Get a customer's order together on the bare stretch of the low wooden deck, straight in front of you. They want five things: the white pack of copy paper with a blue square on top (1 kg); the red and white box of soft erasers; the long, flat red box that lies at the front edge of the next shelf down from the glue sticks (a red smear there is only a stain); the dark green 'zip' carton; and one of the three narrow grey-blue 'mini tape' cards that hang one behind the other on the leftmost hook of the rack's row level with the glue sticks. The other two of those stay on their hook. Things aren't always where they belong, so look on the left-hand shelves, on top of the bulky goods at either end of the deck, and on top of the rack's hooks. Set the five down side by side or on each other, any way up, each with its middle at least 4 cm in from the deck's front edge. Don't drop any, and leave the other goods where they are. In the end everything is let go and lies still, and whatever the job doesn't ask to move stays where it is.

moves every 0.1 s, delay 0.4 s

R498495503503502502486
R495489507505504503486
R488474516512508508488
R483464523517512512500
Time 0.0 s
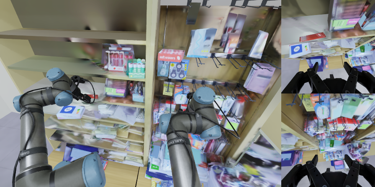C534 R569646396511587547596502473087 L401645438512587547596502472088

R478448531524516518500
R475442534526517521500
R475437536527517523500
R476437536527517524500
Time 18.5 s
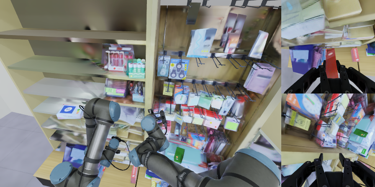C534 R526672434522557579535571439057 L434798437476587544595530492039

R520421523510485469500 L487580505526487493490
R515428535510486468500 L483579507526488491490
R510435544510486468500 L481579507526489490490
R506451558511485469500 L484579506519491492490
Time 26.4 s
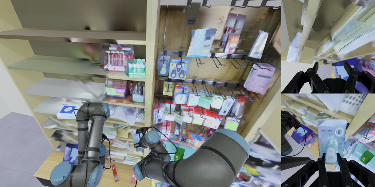C534 R495734409479588542591502542040 L379755457449539577552585492088

R472576502488502494490 L438454522506509523500
R473576503490503493490 L443459519507509522500
R474577504491503494490 L450462517506508519500
R476576506492504494490 L466474512505505513500
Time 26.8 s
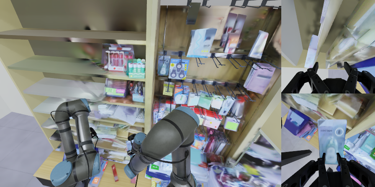C534 R484761409487596525591502540040 L357738465449521583528596493088

R477577507492503495490 L477482508503504509500
R478577508493503495490 L490493504501502504500
R479578508493503496490 L495496501
R480578509493503496490
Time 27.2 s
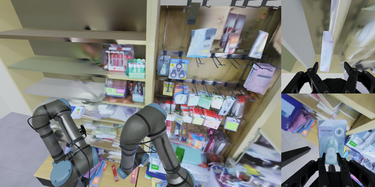C534 R475789410496599513593499537040 L338725471455503589504600499088

R480578510493503497490
R481577512494502498490
R481577513494502499490
R482577514494501499490
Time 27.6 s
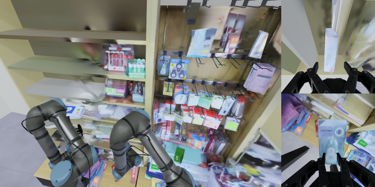C534 R467817413502600505594497533040 L336723472457500590500600500088

R482578514494501499490
R485578514495501499490
R488579513496501500490
R492571511
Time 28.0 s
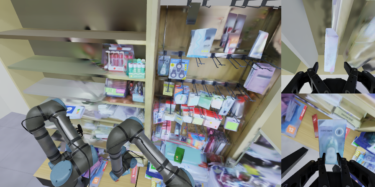C534 R460845418504600497595497531040 L336723472457500590500600500088

R494564509
R496544506
R497531505
R500513502
